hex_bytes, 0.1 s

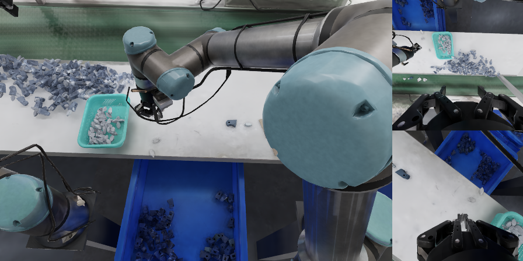R -135 676 463, -1 100 0, -82 -1 -57, 13. L -451 325 504, 0 88 47, -100 -1 2, 88. Camera 750, -1 86 51, 100 1 0

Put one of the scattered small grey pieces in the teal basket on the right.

7F77B47FE813804828FFF800800800800800800000
